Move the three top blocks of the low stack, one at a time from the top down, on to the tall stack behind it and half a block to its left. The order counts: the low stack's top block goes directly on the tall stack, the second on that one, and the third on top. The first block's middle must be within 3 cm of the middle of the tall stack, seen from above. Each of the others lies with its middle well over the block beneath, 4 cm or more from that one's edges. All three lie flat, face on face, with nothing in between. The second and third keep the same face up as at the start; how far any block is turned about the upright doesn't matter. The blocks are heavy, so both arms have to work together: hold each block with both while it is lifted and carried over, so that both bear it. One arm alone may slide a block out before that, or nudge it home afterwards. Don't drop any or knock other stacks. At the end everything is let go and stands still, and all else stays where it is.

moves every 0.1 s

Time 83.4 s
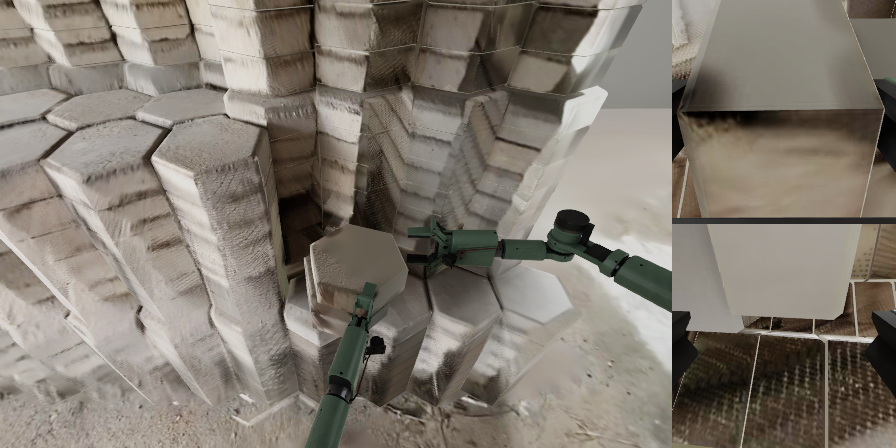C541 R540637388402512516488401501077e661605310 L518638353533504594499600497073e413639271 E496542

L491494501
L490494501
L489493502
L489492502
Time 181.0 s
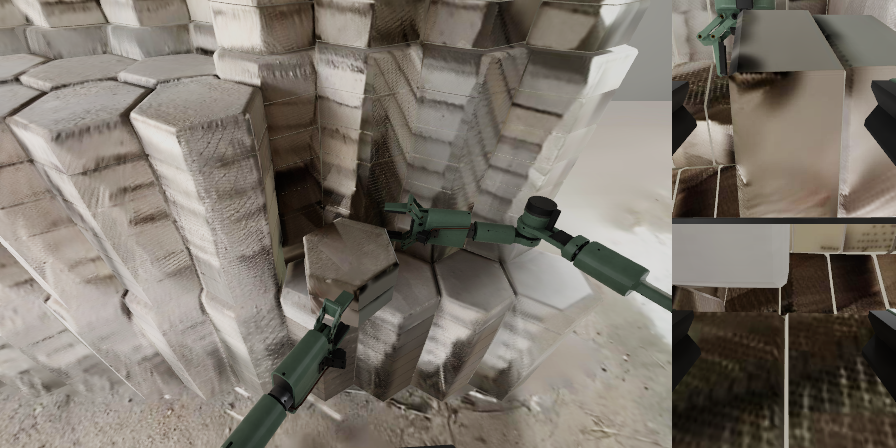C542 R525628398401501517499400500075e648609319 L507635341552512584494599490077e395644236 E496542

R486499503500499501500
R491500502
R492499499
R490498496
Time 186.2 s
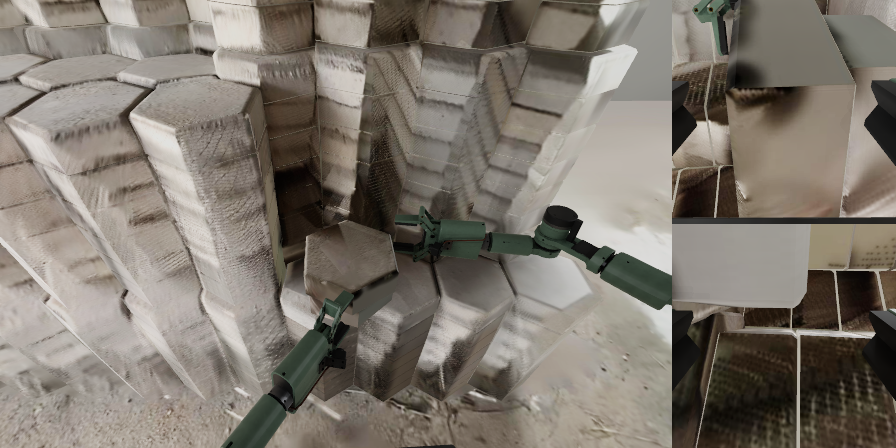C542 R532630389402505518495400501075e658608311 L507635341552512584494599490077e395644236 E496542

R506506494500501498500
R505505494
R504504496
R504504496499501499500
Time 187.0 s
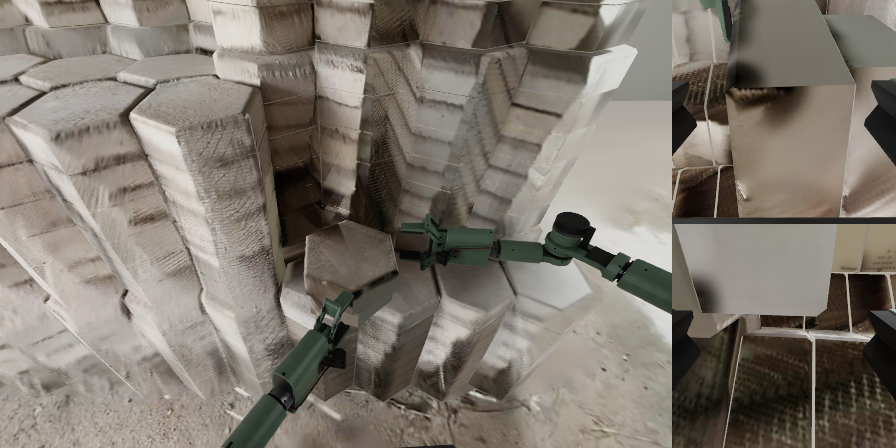C542 R535633385403509521491400502075e663606308 L507635341552512584494599490077e395644236 E496542

R503503498
R503502497500500499500
R503502497
R503502497
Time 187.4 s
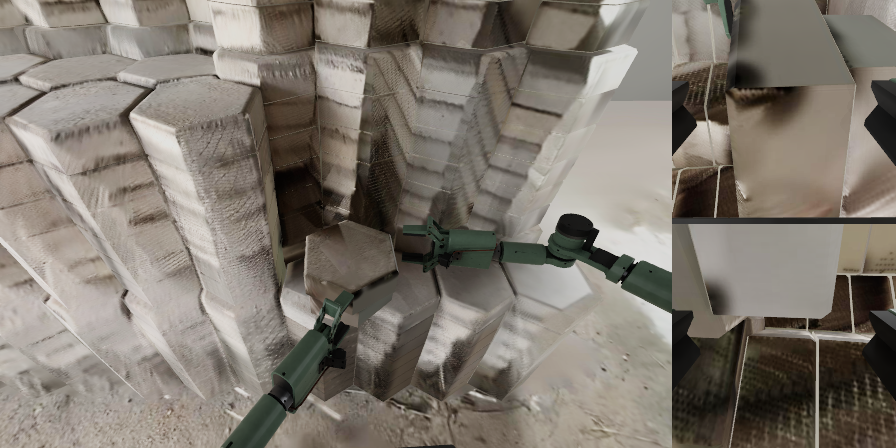C542 R536634384403510521490400502075e664606306 L507635341552512584494599490077e395644236 E496542

R502503497500501499500
R502503497
R503502497
R503502497500500499500
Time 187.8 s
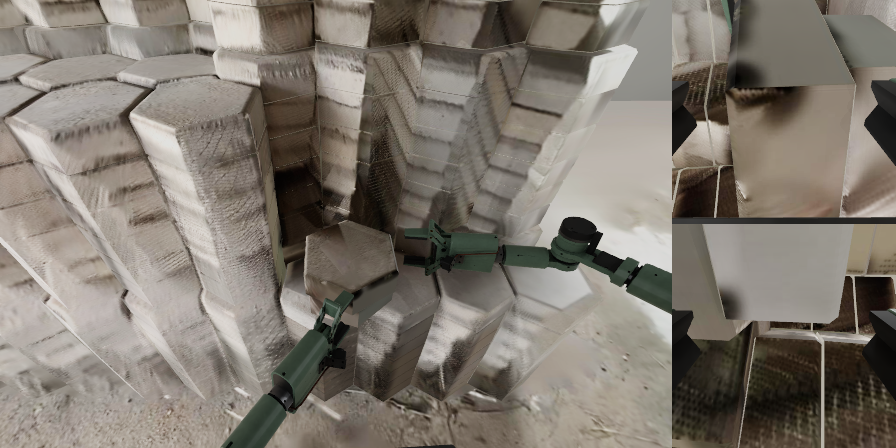C542 R537635382403511521489401502075e666605305 L507635341552512584494599490077e395644236 E496542

R503503497
R502502498
hold
hold
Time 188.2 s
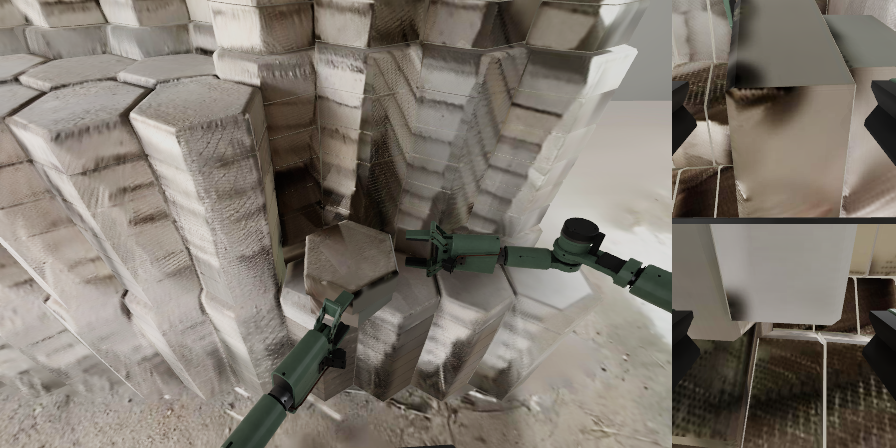C542 R538636382403512521488401502075e666605305 L507635341552512584494599490077e396644236 E496542

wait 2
L502501505498500501500
L503500510497499502500
L504499511497499502500e505502524
L503499508497499501500e499502529
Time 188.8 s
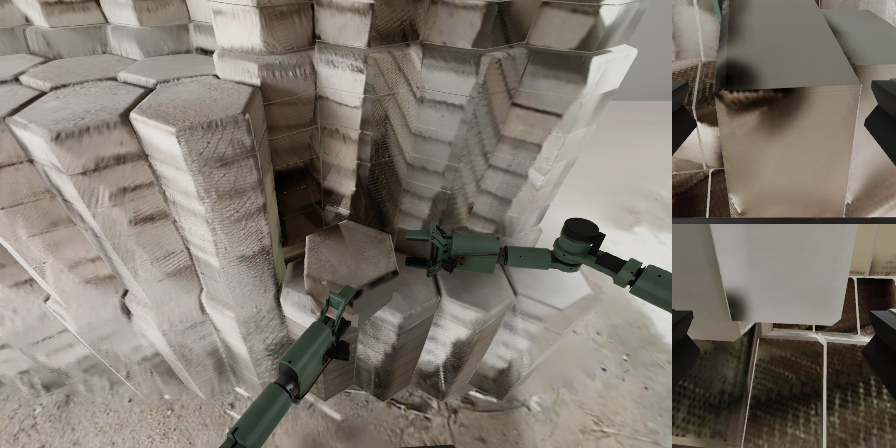C542 R538636382403512521488401502075e667605305 L508635344551517584492599485076e398644241 E496542

L503500508498500501500
L503502507498500502500
L502503506
L502502505499500500500e497500522
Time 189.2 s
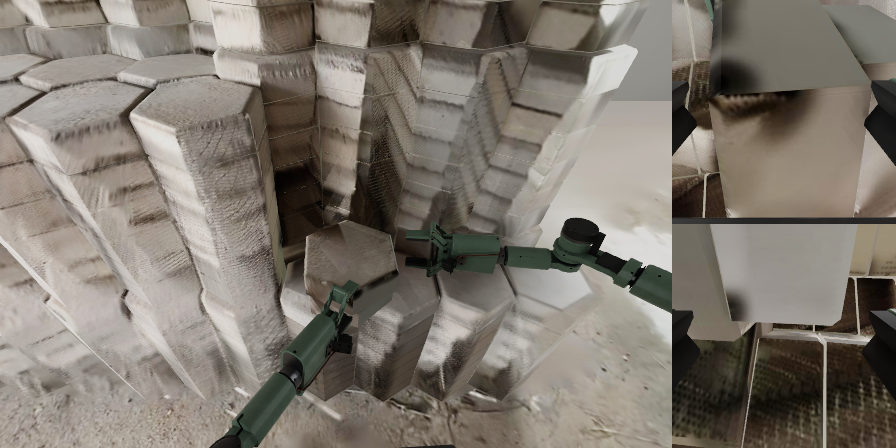C542 R538636382403512521488401502075e667605305 L509636347550520584489598483076e399644247 E496542

L501504503e493500524
L500505502
L500505500
L500504500e496499512
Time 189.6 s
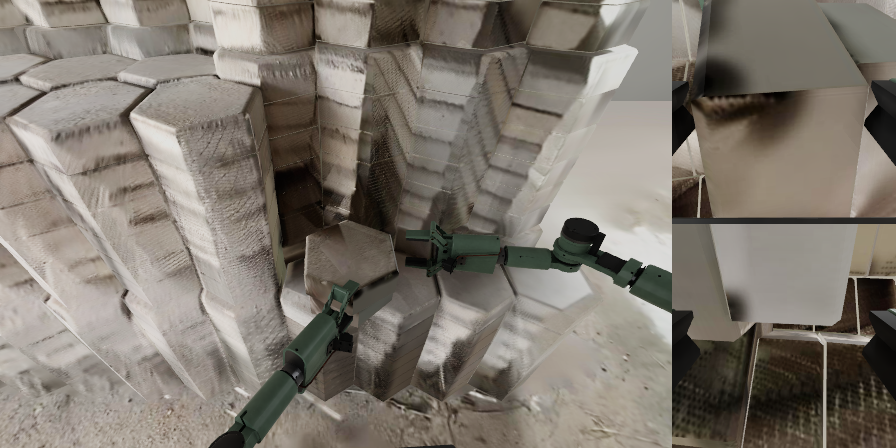C542 R538636382403512521488401502075e667605305 L509637348550520584490598483076e397644253 E496542

L500504501501500500500e493499516
L501503502503500499500
L502501503505500497500
L502500503507500496500
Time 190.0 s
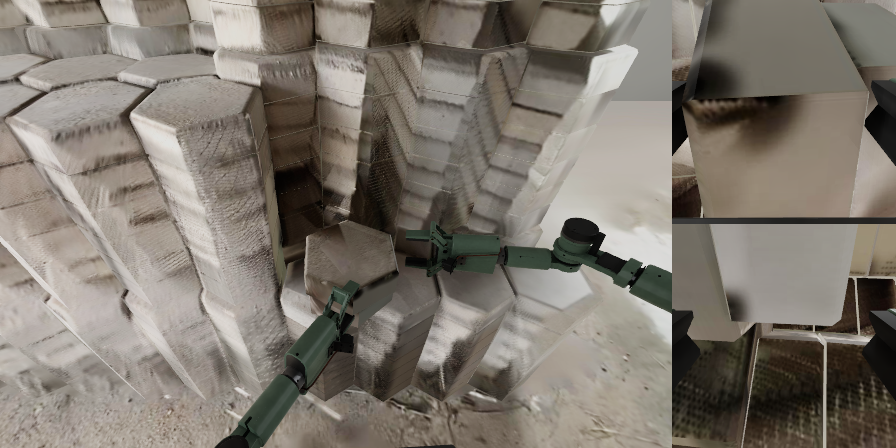C542 R538636382403512521488401502075e667605305 L510637349551513585494599488076e394643257 E496542

L501500503508500497500e492498514
L501501502505500499500e494498515
L501500503505500499500
L502500504506500496500
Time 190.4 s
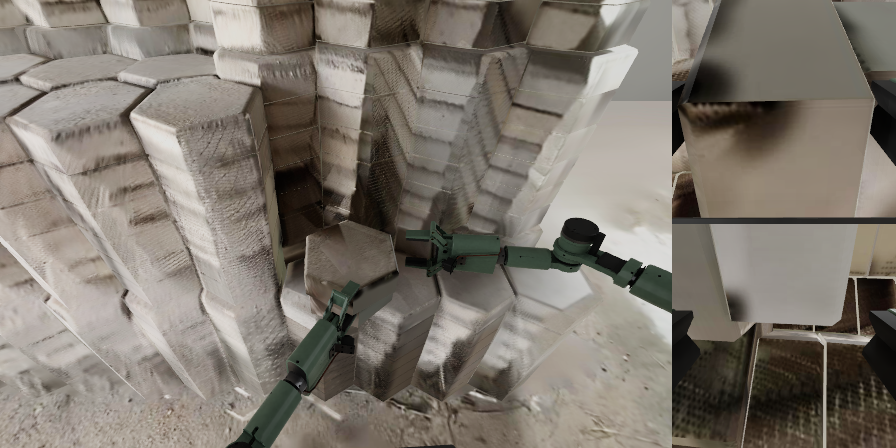C542 R538636382403512521488401502075e667605305 L511637350551503586498600497076e392643261 E496542

L502500503505500497500
hold
hold
L500499500501500500484e498499509
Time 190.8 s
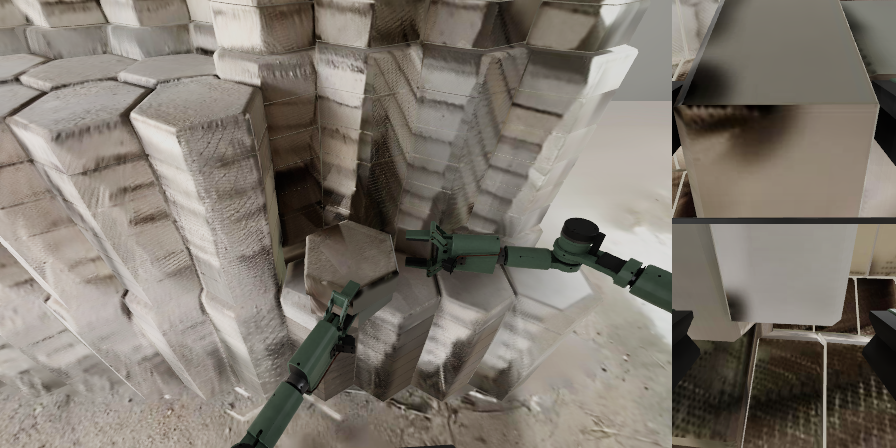C542 R538636382403512521488401502075e667605305 L511637350551499586500600501075e392642263 E496542

L500497500501500500484e498499510
L500498500500500500488
L500501500499500500488
L500501500500500500488
